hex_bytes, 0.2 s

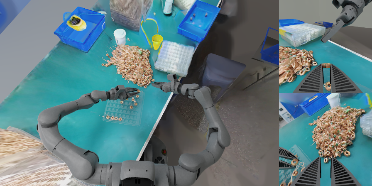R 132 1041 568, -66 59 47, 74 39 55, 27. L -3 1063 510, 85 42 33, 36 0 -93, 19. Camera 1143, 1 91 42, 100 -1 0

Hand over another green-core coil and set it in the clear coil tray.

8378E186780080E666C4871F7A372F7BC78D816F19
